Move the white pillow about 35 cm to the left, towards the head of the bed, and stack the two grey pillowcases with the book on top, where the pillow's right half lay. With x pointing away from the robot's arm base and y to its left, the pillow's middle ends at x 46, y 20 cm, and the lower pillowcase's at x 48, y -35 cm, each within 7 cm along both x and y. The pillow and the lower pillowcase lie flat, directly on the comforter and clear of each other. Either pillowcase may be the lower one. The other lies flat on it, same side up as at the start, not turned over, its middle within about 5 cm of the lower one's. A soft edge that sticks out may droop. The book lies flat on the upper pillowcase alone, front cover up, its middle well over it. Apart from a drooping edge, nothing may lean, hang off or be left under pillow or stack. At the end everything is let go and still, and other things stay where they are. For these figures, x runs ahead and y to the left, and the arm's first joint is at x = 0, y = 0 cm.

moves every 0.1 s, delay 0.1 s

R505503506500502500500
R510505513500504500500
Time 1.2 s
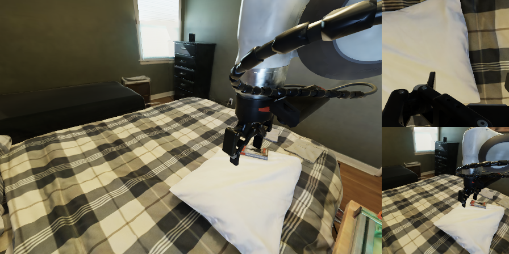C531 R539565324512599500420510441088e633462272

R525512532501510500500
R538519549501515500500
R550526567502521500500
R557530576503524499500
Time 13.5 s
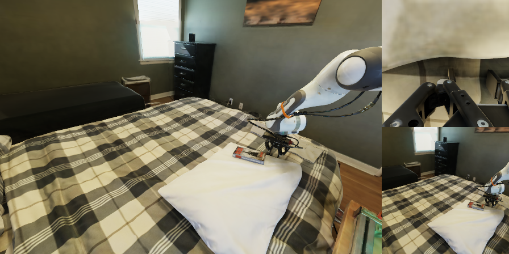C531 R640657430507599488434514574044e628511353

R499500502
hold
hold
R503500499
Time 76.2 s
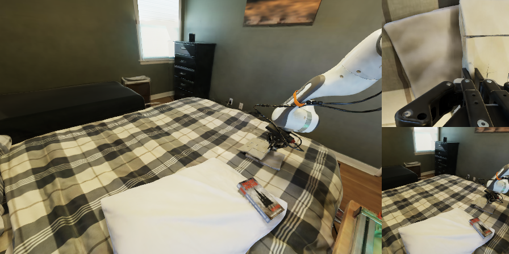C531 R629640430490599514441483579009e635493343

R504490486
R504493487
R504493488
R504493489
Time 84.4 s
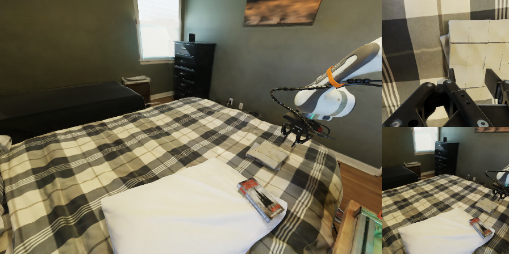C531 R631615406495600501440497580044e634472319

R426502461470502483506
R423503461468502482509
R423508462467502481500
R422514464466501481506
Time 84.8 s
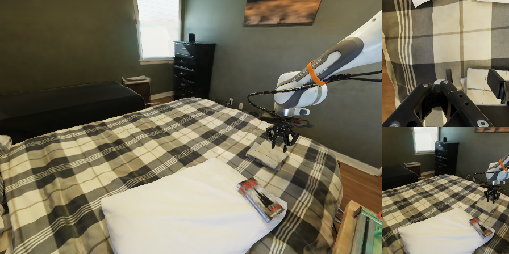C531 R611613391511596473443528577052e626474320

R421518465466501481500
R419521466465501482506
R416522466464502483500
R423529471468503487505
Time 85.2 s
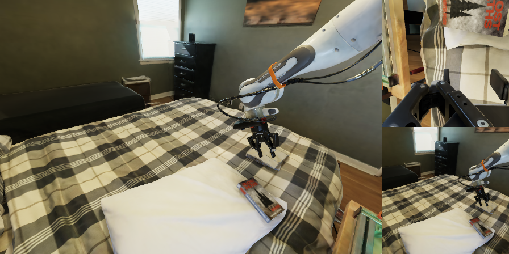C531 R587612374533573440455568559060e611488332

R432537477472504490500
R453546487481504495500
R469551495488504499500
R481544500493504503500
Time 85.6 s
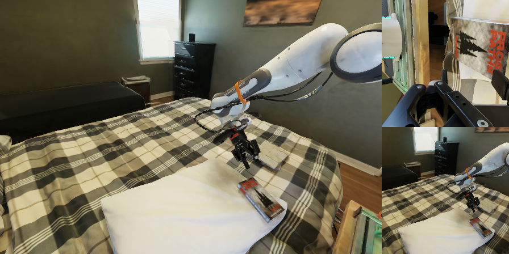C531 R575620367541556428465582545061e600506341

R485533501495505504500
R486520501496504505500
R486511502497504505500
R486507501497504505500
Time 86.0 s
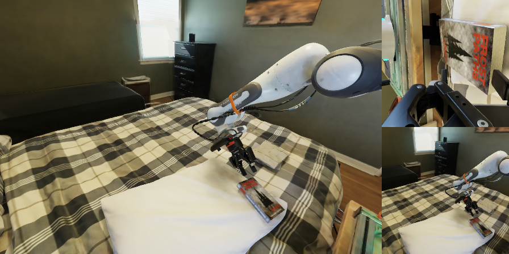C531 R574628367541554426466584542061e598514345

R487506500497504505500
R488507499497504505500
R488508498497504505500
R489508497497504505500
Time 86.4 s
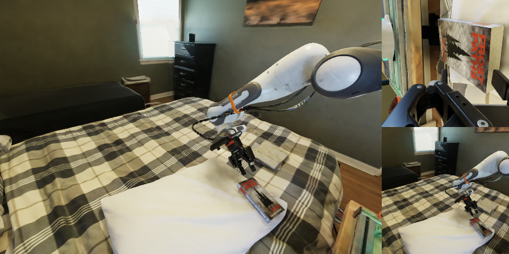C531 R573628368541554427466584543061e598515345

R489508497497504505500
R489508497497504505500
R489508497497504505500
R489508497497504505500
R490508498497503504500
R493507500498502504500
R495506501498501503500
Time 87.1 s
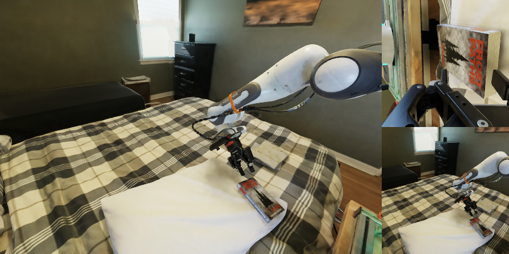C531 R572629367537554424466584543061e598516345

R496503501
R496502500
R496501500
R496500499
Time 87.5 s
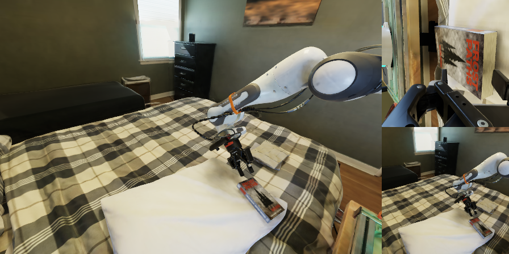C531 R571630367537553424466584543061e598517346

R497500500
R497500499
R498500499
R498500499
R498500499
R498500499
R498500499
R498500499
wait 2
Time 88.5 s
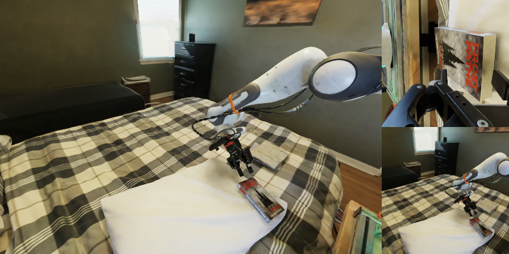C531 R571630367536553424465584542061e598517346

hold
hold
hold
R501509499
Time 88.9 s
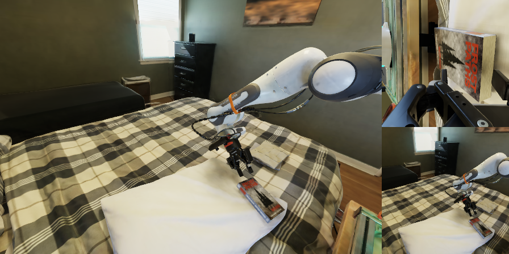C531 R571630367536553423464584541061e598518346

R501521497
R502528496
R502534495
R502531497
R502526498
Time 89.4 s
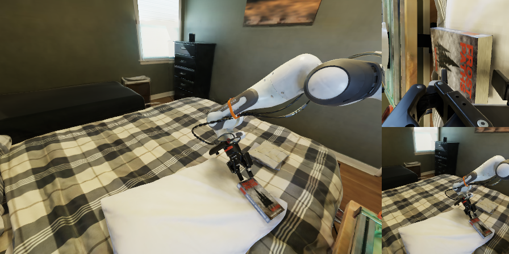C531 R572637365536551422465585539061e598521347

R502520498503500501500
R503516497503500501500
R505513494503500501500
R507511490503500501500
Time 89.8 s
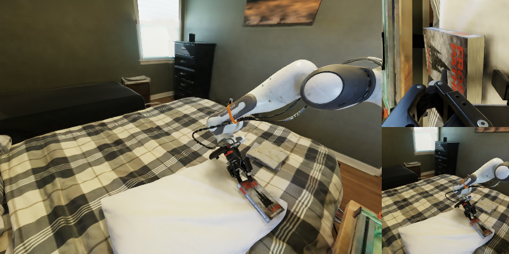C531 R572640364536551422465585539061e598524348

R510509486503500501500
R512508482503500501500
R512507482503500500460
R512507482502500500460
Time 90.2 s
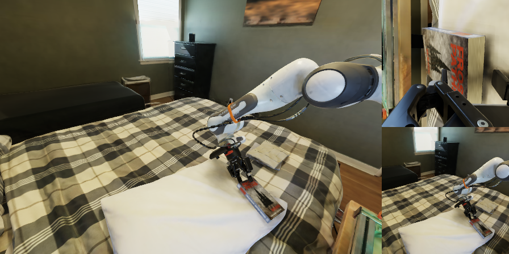C531 R572640363535552422464584540060e598522348

R510507485502500500460
R508505489502500500460
R506503492503500500462
R505503494503500500466
